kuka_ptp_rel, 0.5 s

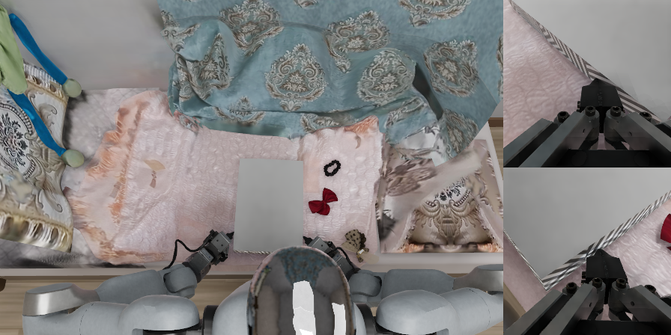R joints -34 31 -71 107 38 6 33, 316 -105 26, 65 47 -60, 68 -72 16, 0. L joints 44 -27 56 -107 -33 -4 -25, 333 135 29, 64 -49 -59, -69 -71 -17, 0. Camera -25 53 1427, 39 1 -92, 0 -100 -1

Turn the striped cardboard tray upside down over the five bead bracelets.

R: PTP_REL {A1 -0.51, A2 1.11, A3 -0.07, A4 -1.75, A5 -0.20, A6 0.79, A7 -0.01}
L: PTP_REL {A1 0.27, A2 -0.97, A3 0.26, A4 1.82, A5 0.31, A6 -1.04, A7 0.36}
